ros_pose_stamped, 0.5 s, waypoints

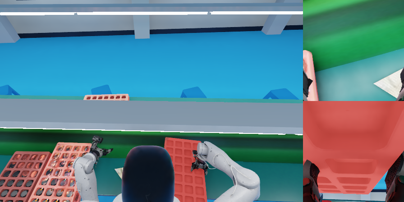R 345 -354 109, -27 6 -96, -11 -99 -3, 96. L 461 355 247, 79 -19 -58, -25 -97 -2, 121. Camera -54 -32 1315, 68 3 -73, 4 -100 -1
right_pose: {position: {x: 0.3452, y: -0.3539, z: 0.1090}, orientation: {x: -0.988, y: 0.052, z: 0.140, w: 0.023}}
right_gripper: {position: 0.0960}
left_pose: {position: {x: 0.4612, y: 0.3547, z: 0.2473}, orientation: {x: 0.882, y: -0.119, z: 0.453, w: 0.049}}
left_gripper: {position: 0.1206}

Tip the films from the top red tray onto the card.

right_pose: {position: {x: 0.3431, y: -0.3547, z: 0.1021}, orientation: {x: -0.988, y: 0.053, z: 0.143, w: 0.021}}
right_gripper: {position: 0.0617}
